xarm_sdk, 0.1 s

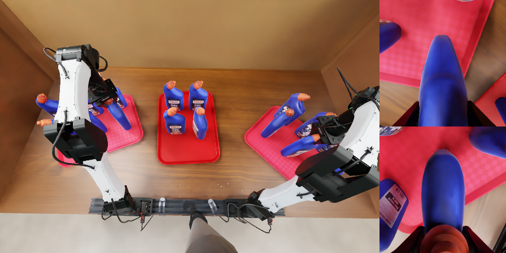R 243 -476 205, -1 3 -100, -99 -12 1, 34. L 388 333 204, 1 -1 -100, 61 -79 1, 39. Camera 5 6 811, 42 -1 -91, 1 -100 1
right.set_servo_cartesian([243.4, -475.7, 205.1, 179.4, 1.7, -83.2])
right.set_gripper_position(303)
left.set_servo_cartesian([387.6, 333.2, 204.0, 179.3, -0.2, 37.5])
left.set_gripper_position(349)

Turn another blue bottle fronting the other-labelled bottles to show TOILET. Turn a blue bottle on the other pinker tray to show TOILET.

right.set_servo_cartesian([247.3, -481.2, 218.1, 180.8, 0.3, -111.0])
right.set_gripper_position(0)
left.set_servo_cartesian([389.3, 335.9, 218.0, 178.0, -0.2, 72.2])
left.set_gripper_position(0)
